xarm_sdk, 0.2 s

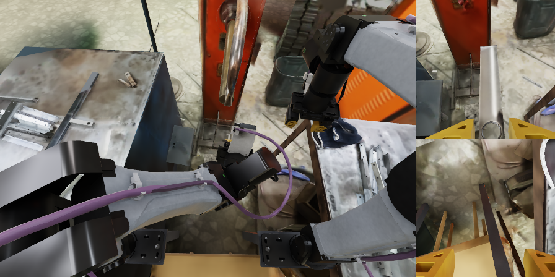R 304 -247 123, -11 -11 -99, -28 -95 13, 45. L 272 -70 66, 83 -14 -54, -19 -98 -3, 19. Camera 48 7 539, 45 2 -89, 2 -100 -1
right.set_servo_cartesian([304.5, -247.0, 123.4, 172.4, 4.2, -17.2])
right.set_gripper_position(413)
left.set_servo_cartesian([272.4, -69.7, 65.7, -176.4, -57.0, -14.2])
left.set_gripper_position(170)

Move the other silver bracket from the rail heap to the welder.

right.set_servo_cartesian([299.9, -284.1, 118.2, 174.8, 10.1, -12.5])
right.set_gripper_position(416)
left.set_servo_cartesian([284.0, -21.1, 71.2, -178.1, -58.5, -4.0])
left.set_gripper_position(111)
